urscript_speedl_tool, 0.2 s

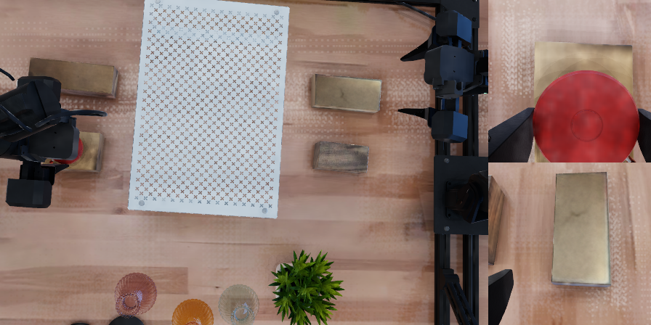R 321 732 175, -58 81 4, 7 0 100, 79. L -222 783 75, 34 94 -2, -6 1 -100, 51. Camera 846, 8 99 7, 100 -8 0

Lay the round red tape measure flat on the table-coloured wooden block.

speedl(in_tool([0.000, 0.000, 0.000, 0.00, 0.00, 0.00]), a=5) # right
rq_move(0) # right
speedl(in_tool([-0.006, 0.001, 0.032, 0.00, 0.01, 0.00]), a=5) # left
rq_move(133) # left
